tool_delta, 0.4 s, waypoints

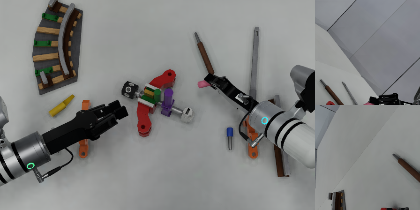R 116 690 314, -51 50 69, 55 82 -19, 13. L -74 615 223, 87 9 49, 41 -70 -59, 28. Camera 790, 0 93 35, 100 0 0

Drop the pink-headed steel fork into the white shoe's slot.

R480472496517487546487 L500500500500500500499
